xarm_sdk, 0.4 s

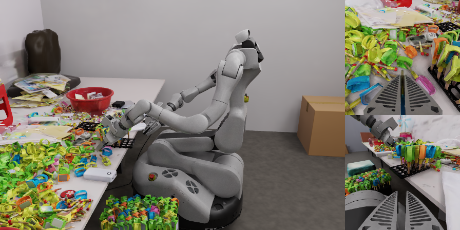R 261 22 17, 35 85 -40, 93 -38 0, 18. L 410 347 39, 70 -13 -71, -20 -98 -1, 6. Base. Camera -431 1803 829, 27 -90 -34, -96 -28 0
right.set_servo_cartesian([260.7, 22.0, 17.1, -179.4, -66.7, 67.2])
right.set_gripper_position(129)
left.set_servo_cartesian([410.5, 346.6, 38.7, -179.0, -45.1, -12.1])
left.set_gripper_position(43)
base.move(0.0, 0.0, 0.0)

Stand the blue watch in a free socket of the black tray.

right.set_servo_cartesian([260.6, 22.1, 16.8, -179.4, -66.7, 67.3])
right.set_gripper_position(140)
left.set_servo_cartesian([364.9, 347.7, 86.9, -153.7, -42.6, -47.9])
left.set_gripper_position(0)
